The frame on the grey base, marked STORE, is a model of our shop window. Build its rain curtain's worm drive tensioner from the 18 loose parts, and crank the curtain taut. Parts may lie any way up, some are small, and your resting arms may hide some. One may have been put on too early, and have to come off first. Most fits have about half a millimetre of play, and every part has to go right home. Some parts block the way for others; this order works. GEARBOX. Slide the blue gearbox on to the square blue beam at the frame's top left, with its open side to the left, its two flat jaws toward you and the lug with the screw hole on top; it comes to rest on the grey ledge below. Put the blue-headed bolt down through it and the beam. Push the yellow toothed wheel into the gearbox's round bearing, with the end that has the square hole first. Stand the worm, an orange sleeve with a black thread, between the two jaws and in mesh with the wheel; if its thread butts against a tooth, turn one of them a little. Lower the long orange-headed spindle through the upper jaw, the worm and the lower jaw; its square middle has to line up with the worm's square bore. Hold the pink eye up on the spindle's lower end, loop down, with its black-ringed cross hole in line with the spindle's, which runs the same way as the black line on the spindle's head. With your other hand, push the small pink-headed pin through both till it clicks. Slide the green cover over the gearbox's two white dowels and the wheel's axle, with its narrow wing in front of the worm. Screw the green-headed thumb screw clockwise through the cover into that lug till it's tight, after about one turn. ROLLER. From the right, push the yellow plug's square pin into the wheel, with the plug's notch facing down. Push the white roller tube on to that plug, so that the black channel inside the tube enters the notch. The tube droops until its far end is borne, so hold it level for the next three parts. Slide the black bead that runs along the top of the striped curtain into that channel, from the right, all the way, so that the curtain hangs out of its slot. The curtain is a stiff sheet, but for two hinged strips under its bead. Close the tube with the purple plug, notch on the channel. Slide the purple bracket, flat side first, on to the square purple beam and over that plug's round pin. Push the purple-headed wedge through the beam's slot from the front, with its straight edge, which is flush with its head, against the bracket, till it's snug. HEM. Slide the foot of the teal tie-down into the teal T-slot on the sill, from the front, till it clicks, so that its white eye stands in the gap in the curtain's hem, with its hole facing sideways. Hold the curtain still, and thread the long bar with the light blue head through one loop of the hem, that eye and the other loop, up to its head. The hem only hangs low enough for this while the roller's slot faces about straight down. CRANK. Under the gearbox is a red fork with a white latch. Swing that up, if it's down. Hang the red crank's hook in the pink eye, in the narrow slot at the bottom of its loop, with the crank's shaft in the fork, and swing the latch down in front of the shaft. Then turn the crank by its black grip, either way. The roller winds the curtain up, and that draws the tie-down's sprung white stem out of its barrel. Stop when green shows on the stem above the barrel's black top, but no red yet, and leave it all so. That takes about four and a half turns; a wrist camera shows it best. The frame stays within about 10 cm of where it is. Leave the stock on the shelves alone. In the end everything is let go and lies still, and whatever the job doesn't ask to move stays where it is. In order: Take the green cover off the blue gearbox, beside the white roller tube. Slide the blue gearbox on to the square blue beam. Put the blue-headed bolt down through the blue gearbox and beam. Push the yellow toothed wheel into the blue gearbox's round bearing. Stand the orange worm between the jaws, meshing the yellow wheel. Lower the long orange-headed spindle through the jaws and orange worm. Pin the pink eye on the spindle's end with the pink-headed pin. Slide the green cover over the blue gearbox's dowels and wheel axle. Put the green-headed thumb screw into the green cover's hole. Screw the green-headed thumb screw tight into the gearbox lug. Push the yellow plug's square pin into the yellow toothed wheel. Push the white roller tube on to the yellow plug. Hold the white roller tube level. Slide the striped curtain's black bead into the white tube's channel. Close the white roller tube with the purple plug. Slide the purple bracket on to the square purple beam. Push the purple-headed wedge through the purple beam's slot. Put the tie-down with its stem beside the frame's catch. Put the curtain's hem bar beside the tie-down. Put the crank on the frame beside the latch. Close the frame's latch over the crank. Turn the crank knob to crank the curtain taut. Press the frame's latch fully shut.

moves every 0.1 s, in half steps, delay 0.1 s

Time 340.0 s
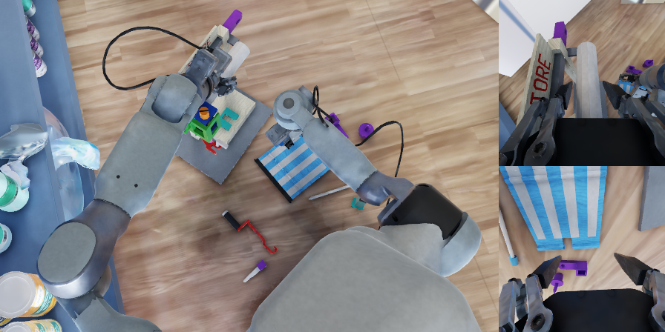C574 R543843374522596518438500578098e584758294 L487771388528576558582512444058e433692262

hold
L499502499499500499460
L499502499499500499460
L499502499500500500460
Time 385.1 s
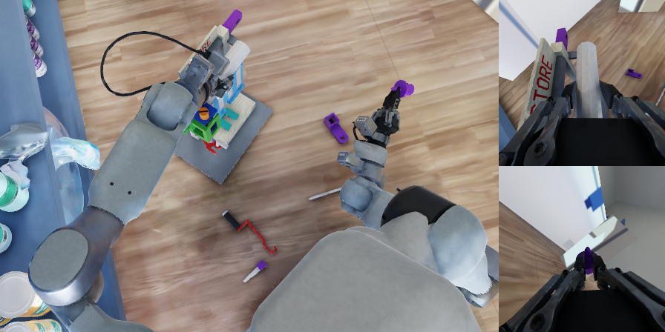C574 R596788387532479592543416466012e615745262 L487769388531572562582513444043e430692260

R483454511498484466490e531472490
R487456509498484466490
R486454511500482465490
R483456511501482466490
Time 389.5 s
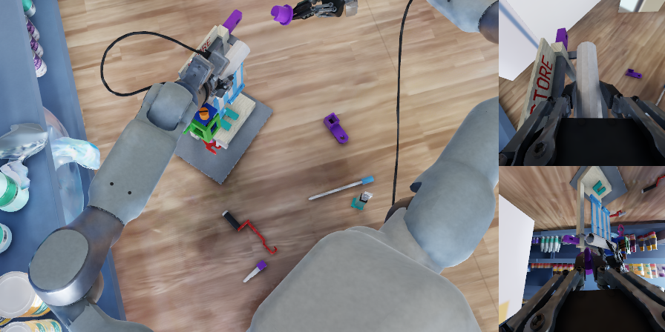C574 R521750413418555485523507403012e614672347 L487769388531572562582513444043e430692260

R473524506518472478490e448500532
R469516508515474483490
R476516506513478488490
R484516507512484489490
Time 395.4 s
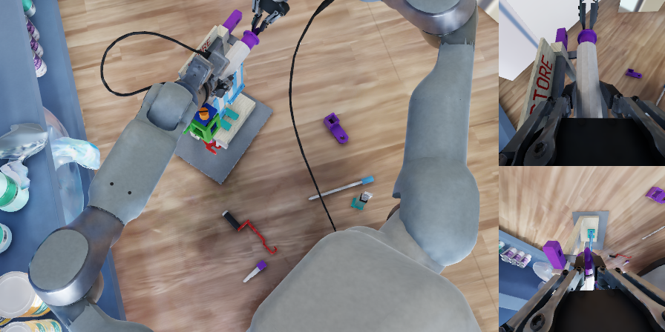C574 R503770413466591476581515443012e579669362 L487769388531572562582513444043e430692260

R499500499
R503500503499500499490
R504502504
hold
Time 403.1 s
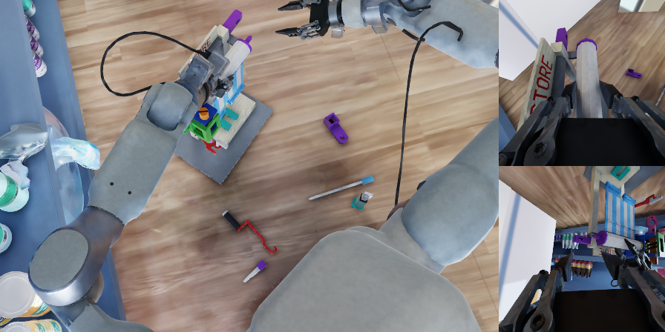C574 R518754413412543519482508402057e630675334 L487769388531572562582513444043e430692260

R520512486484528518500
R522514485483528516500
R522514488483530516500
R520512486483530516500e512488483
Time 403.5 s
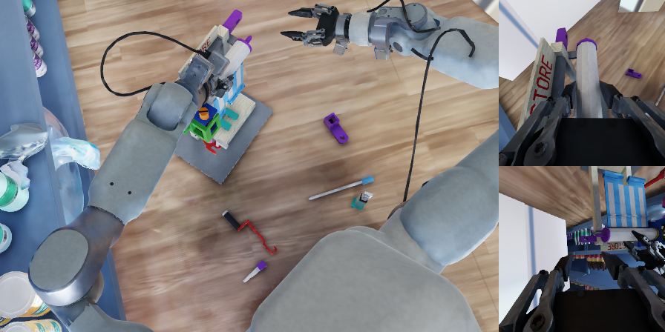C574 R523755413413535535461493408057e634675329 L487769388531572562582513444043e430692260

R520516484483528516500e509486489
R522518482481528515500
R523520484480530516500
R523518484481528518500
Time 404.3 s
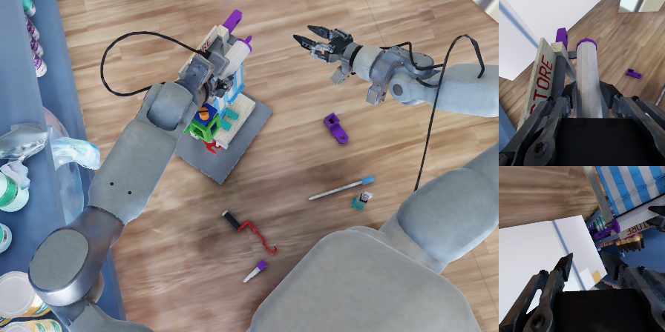C574 R534762410427528562432459439057e637674325 L487769388531572562582513444043e430692260

R520520484480526516500
R523520484481526518500
R523524484478526518500
R522526482478526518500
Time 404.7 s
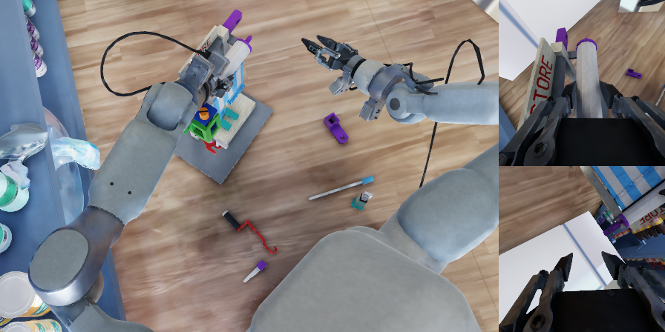C574 R540766407437530572428443461057e637674324 L487769388531572562582513444043e430692260

R522522482478526518500
R520524481478524518500
R522524482477526519500
R523526484477526519500e512520481
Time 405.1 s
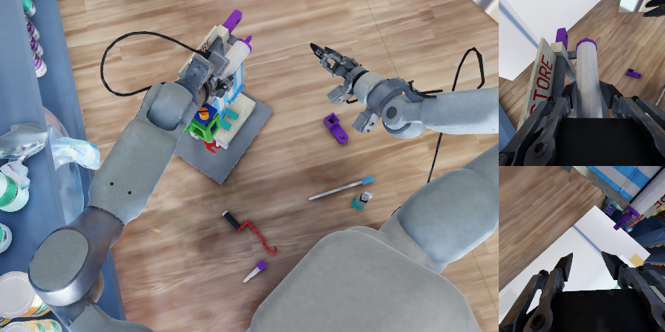C574 R545772405448535578431429485057e638676324 L487769388531572562582513444043e430692260

R522526482478524521500e516526474
R526528484478524521500
R523526484478524521500
R523528484478524521500
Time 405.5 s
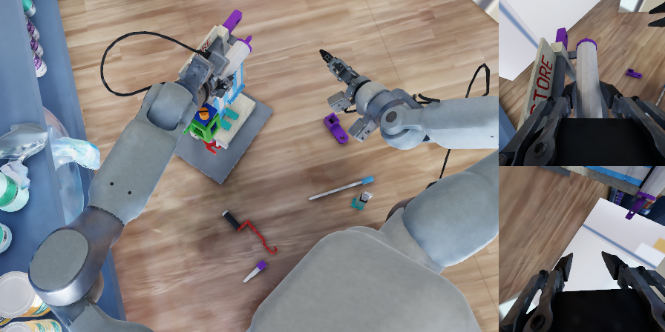C574 R551778401458541581441420510057e641680319 L487769388531572562582513444043e430692260

R522530482477522522500
R525532482477522522500e523538448
R527532482479522522500e523542440
R527534482478524523500
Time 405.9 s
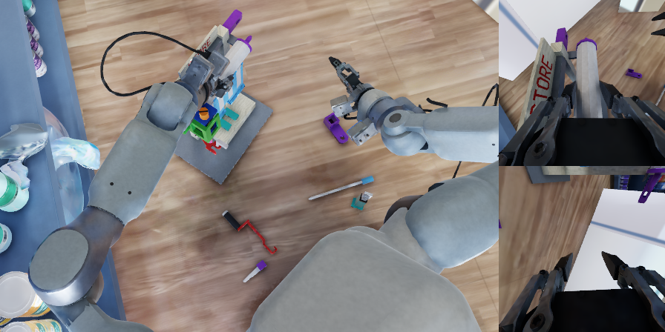C574 R557785397464548580457416532057e644685311 L487769388531572562582513444043e430692260

R529534484478522523500
R529536484478522523500
R532540484478522523500
R529540484479522525500
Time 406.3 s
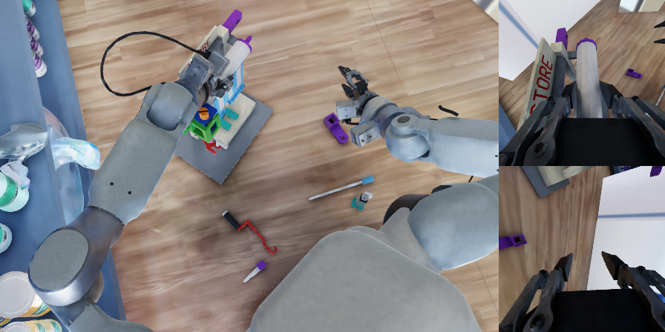C574 R562792393467555576478417551057e647691301 L487769388531572562582513444043e430692260

R532542484479522525500
R533544483479520525500
R533546483481520526500
R533548483481522526500
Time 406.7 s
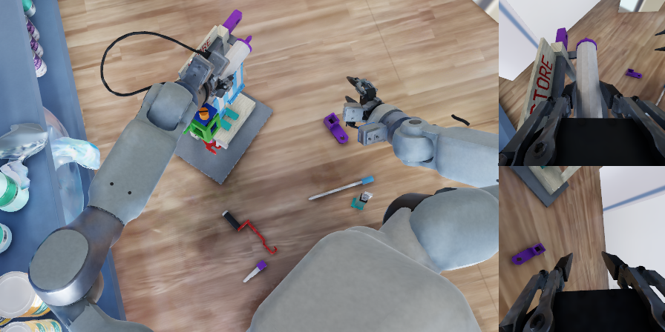C574 R568801389467560573501423564057e648697293 L487769388531572562582513444043e430692260

R533550483481520526500
R530550483482520528500
R533552483484520529500
R529554481485520531500
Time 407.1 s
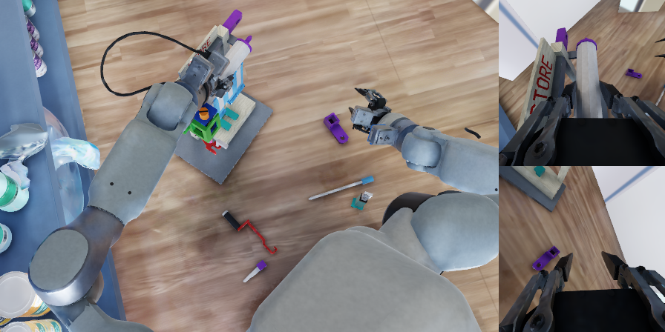C574 R573811385463562569526436572057e647703285 L487769388531572562582513444043e430692260

R530556483485520531500
R527558482485518531500
R527558482488518531500
R526560484488518531500
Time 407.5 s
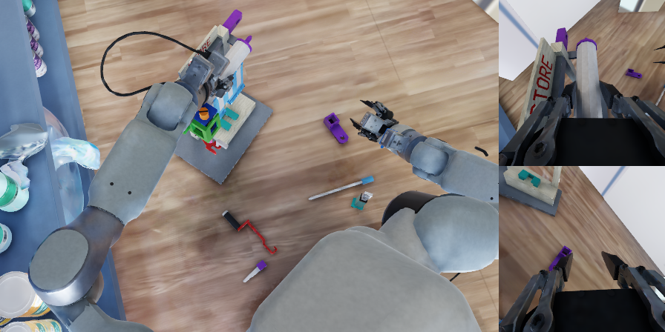C574 R577821381457560568548452573057e644711278 L487769388531572562582513444043e430692260

R522560482488518531500
R516536493495512518500
R511534495497510517500
R506532495497510520500
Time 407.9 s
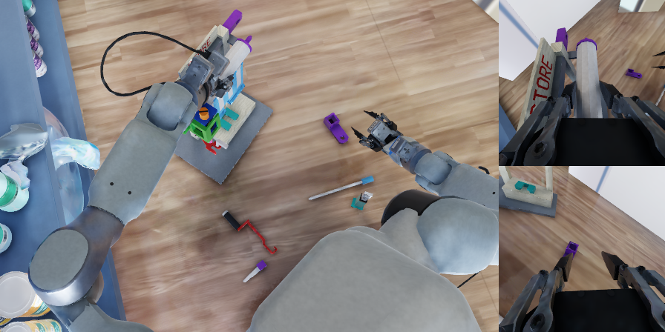C574 R579829379453556569562465570057e640719274 L487769388531572562582513444043e430692260

R509540492495512518500
R506526495497508511500
R503518500498506510500
R500516500500506511500
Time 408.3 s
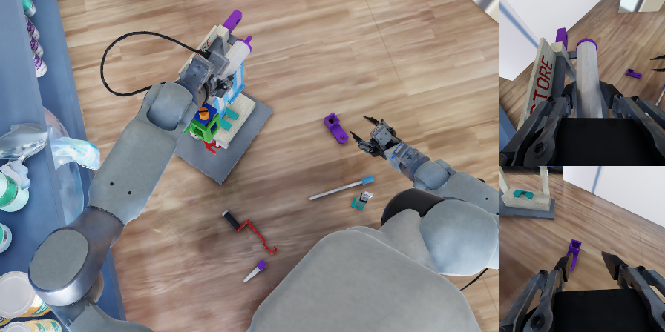C574 R579835377451552570569474567057e636725272 L487769388531572562582513444043e430692260

R500520497500506511500
R502518496500504508500
R503516500500504508500
R500516500498506510500
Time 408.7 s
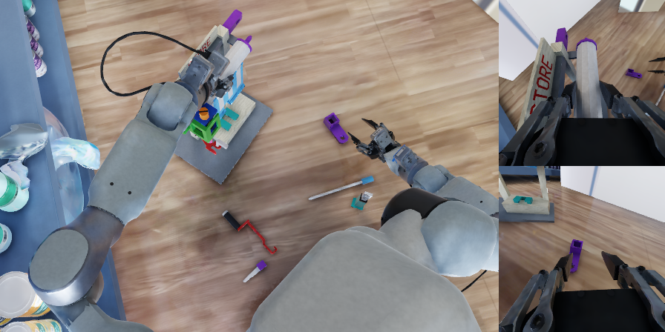C574 R579838377450549571573479565057e633729271 L487769388531572562582513444043e430692260

R501516499500506508500
R501508499
R503504500
hold
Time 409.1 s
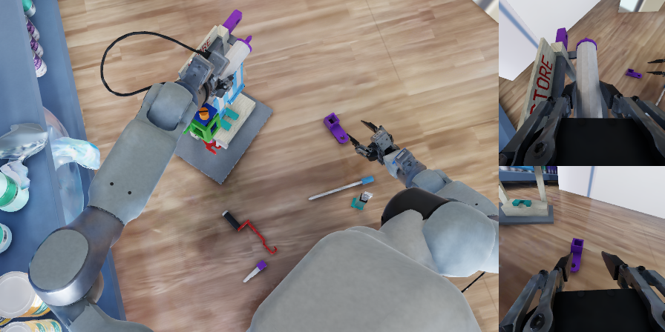C574 R578840376450547573575482564057e630733271 L487769388531572562582513444043e430692260

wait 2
R491516503500506514500
R483530502501510524500
R482534498501510521500
R486526502501508516500e451544489
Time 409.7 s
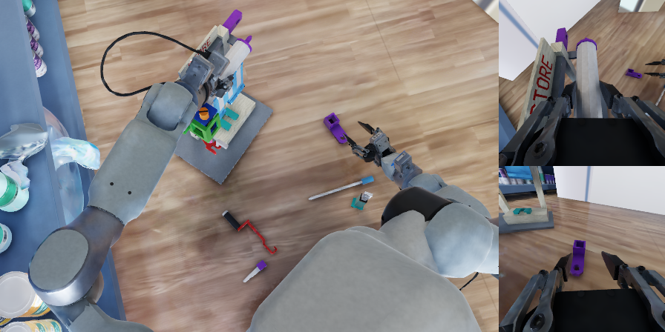C574 R575844376448540575580491560057e625738271 L487769388531572562582513444043e430692260

R484516507502506511500e454538489
R487510509501508510500
R490506510503506509500
R490506507503504509500
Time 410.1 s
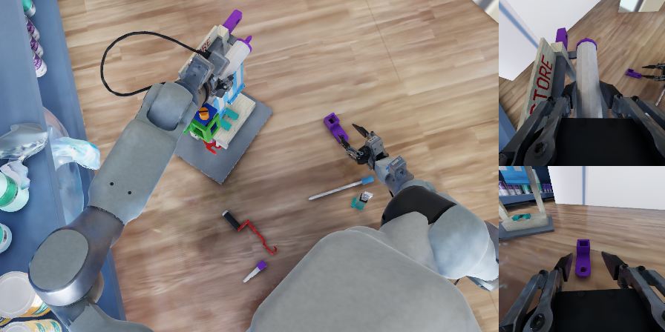C574 R572846377448535578582497557057e617744270 L487769388531572562582513444043e430692260

R490508504501504507500
R489508505501504507500e465524492
R487508504501502507500e464524490
R498504507
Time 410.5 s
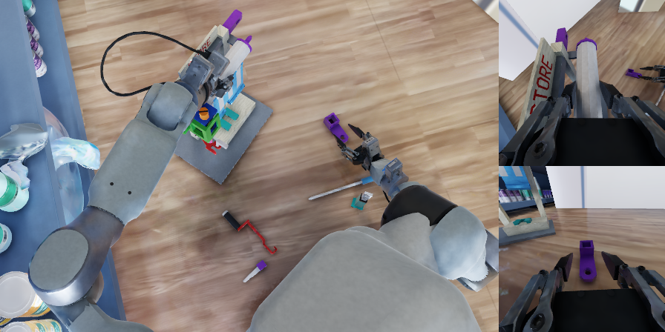C574 R569848377447532579583501555057e613748270 L487769388531572562582513444043e430692260

R505500506
R504498502
hold
hold
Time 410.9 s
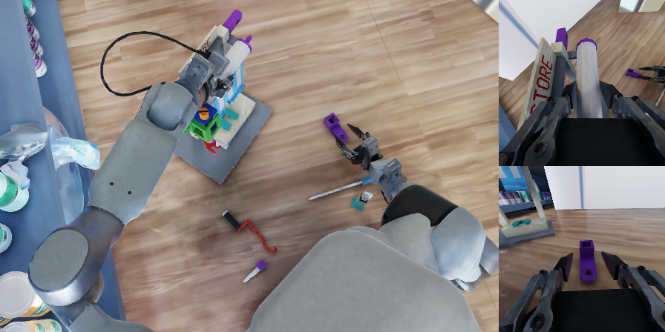C574 R569848378448531579584501555057e610749270 L487769388531572562582513444043e430692260

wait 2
R493504512500500500493
R484508524500500500493
R484506521500500500494
R487508518
R490510518e477514508
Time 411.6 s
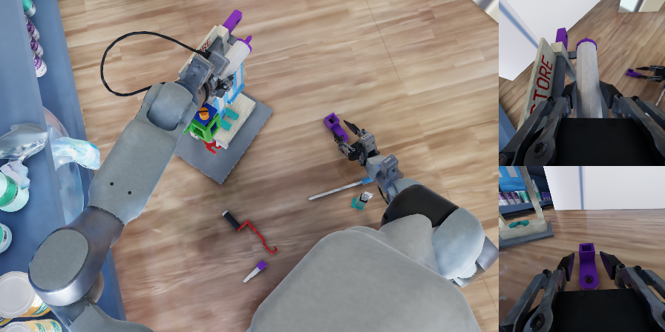C574 R567849381448531579584501555050e608751272 L487769388531572562582513444043e430692260

R487508521e474514508
R494502514
R495506510
R494508508
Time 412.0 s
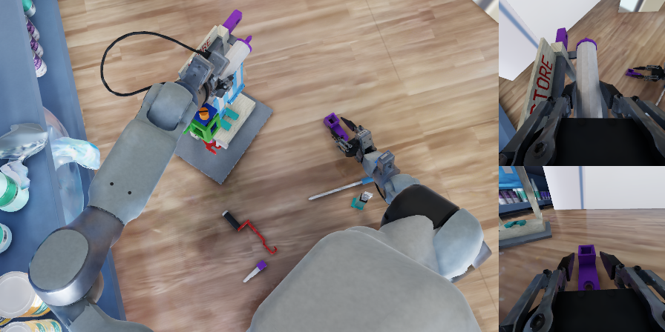C574 R566850384448531579584501555050e605752274 L487769388531572562582513444043e430692260

R490506512
R490506512
R490506512
R491504508
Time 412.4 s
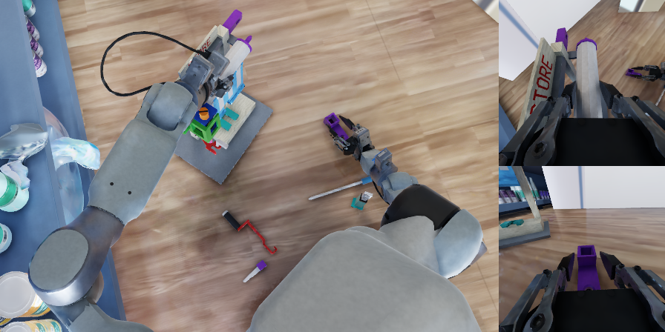C574 R564851387448531580584501554050e603753276 L487769388531572562582513444043e430692260

R496502504e490504495
Re493504493
hold
hold
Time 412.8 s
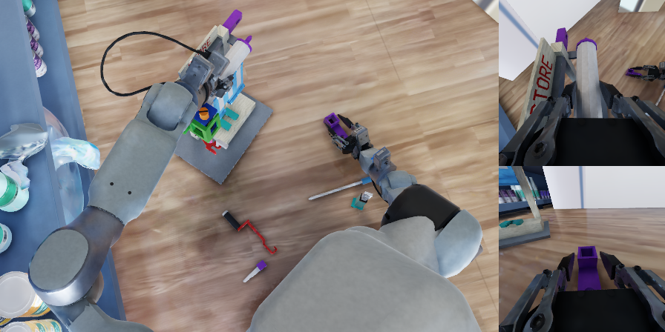C574 R564851387448531579584501555050e602754276 L487769388531572562582513444043e430692260

hold
R499500499499500499460
R499500499499500499460
R499498499501500499460
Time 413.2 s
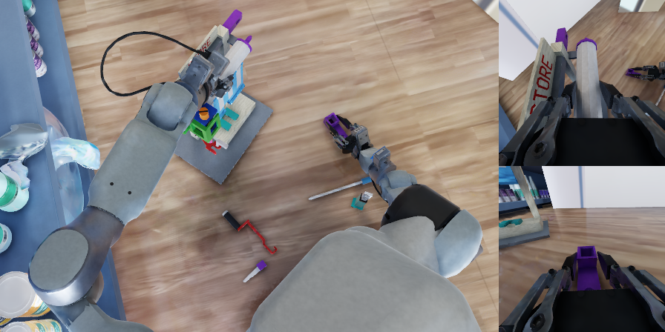C574 R564851387448532579584501555034e602754276 L487769388531572562582513444043e430692260

R500502500500500500467
R500502500500500500467
R500500500500500500467
hold
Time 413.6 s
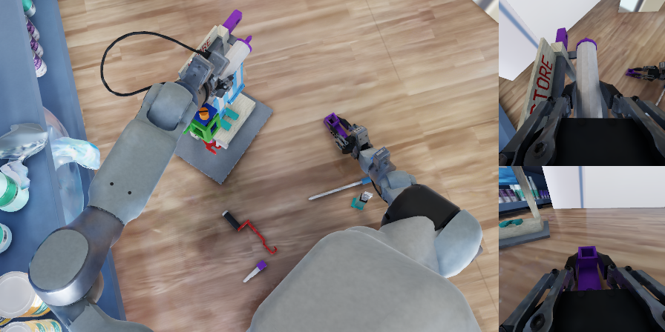C574 R563851387448532579584501555034e603753275 L487769388531572562582513444043e430692260

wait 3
R501482507
R501464516
R502450523
R502448526
R524440513487498495490
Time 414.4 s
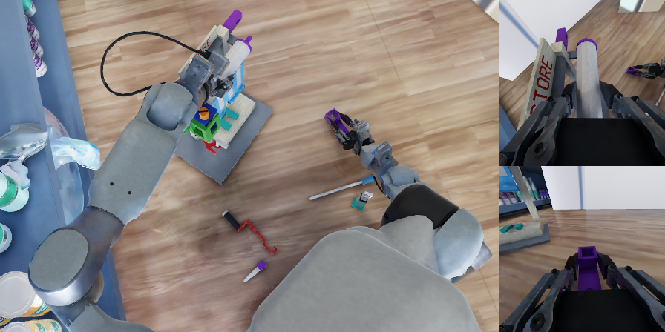C574 R564844390448532579584501555034e609750272 L487769388531572562582513444043e430692260

R545430501472496491490
R551408507471496489490
R535402514469496491490
R516400523468496492490
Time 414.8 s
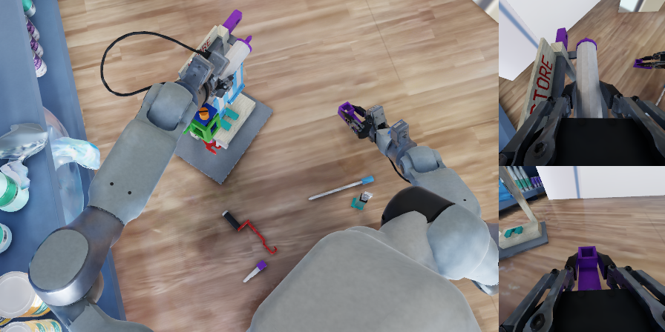C574 R573832390451555568584509554034e623739269 L487769388531572562582513444043e430692260

R512396533468496492490
R499390545469500496490
R491388552468502498490e535458566
R478388559470504500490
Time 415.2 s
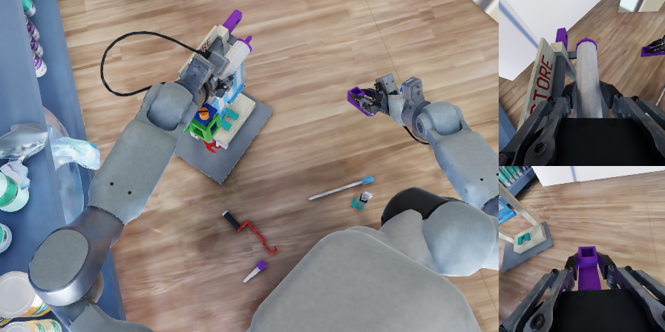C574 R575813396453573550585520550034e634727278 L487769388531572562582513444043e430692260

R474390566474504502490
R461398567476506506490e547380637
R461406567477506505490e543342651
R463424557474508505490e515352639
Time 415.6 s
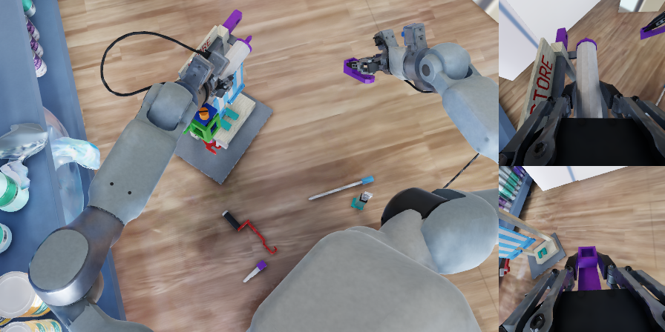C574 R567792409451578539585533540034e639711300 L487769388531572562582513444043e430692260

R461428558477508508490
R456430561480510514490
R448430565483512516490e465412591
R441436563484512521490
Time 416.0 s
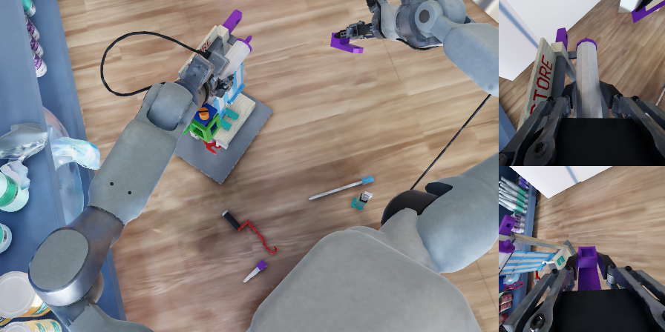C574 R556776420445578529583548528034e637689322 L487769388531572562582513444043e430692260

R437440565485512522490
R443454553489512524490
R448462546492510524490
R456474535492508521490
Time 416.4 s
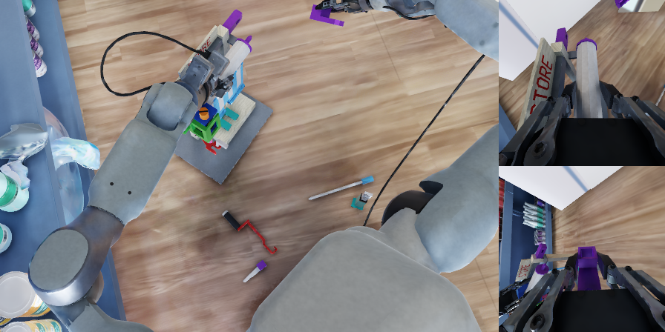C574 R542765431433569527574565517034e628678335 L487769388531572562582513444043e430692260

R454478532494508522490
R447480531492508527490
R463492521494506520490
R460496521495506521490e461496531
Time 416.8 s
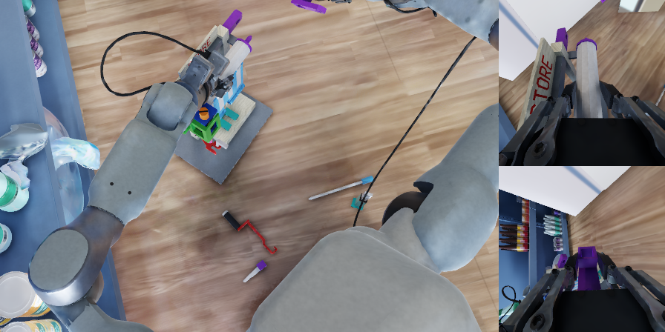C574 R531760436423558527563577510034e619671344 L487769388531572562582513444043e430692260

R446494521495506530490e452506534
R460498513497504520490
R463508507497504520490
R449502513496506531490
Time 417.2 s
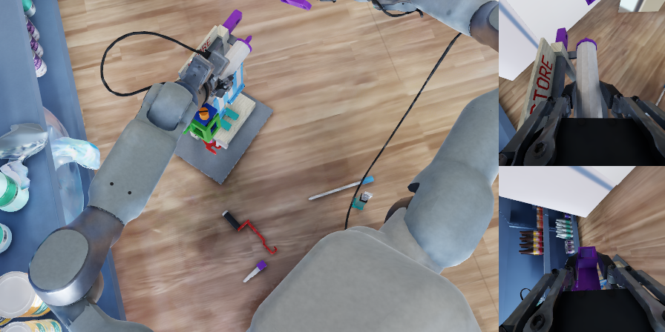C574 R523758439415544529547588505034e610673350 L487769388531572562582513444043e430692260

R435514504496502534490
R439522499496502534490
R448530494495502532490e463584513
R455526493495502530490
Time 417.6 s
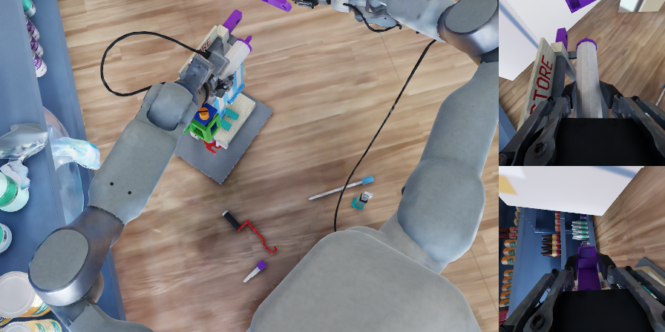C574 R509761439407523529524597502034e600681355 L487769388531572562582513444043e430692260

R466520496498502524490
R475516496499500520490
R480514497500500514490
R484514498500502511490
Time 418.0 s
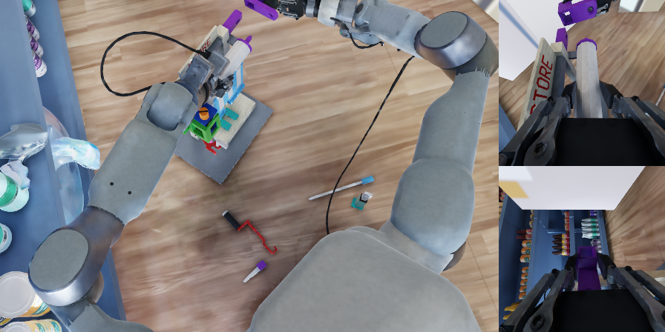C574 R503765437404510528511599500034e595693356 L487769388531572562582513444043e430692260

R489506500500502511490
R489506500500500508490
R490504501500500508490e500536489
R489502500500500508490e503540486
